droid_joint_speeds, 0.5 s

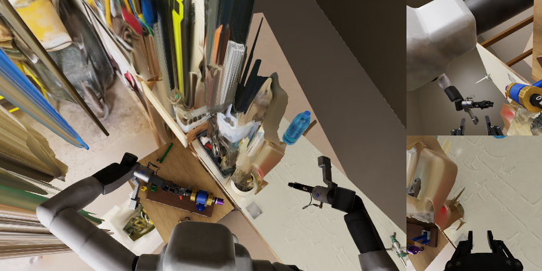R joints 63 107 -71 -113 136 52 -20, 352 -381 181, 40 30 -87, -15 -91 -39, 27. L joints -95 60 126 -92 84 -31 78, 284 109 237, -37 -92 -10, 46 -9 -88, 38. Camera 37 12 1202, 47 2 -88, 5 -100 1

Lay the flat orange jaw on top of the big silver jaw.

[-0.02, -0.04, 0.00, 0.11, -0.04, 0.00, -0.05, 0.63, 0.13, 0.05, -0.06, -0.01, -0.08, 0.01, 0.01, 0.46]
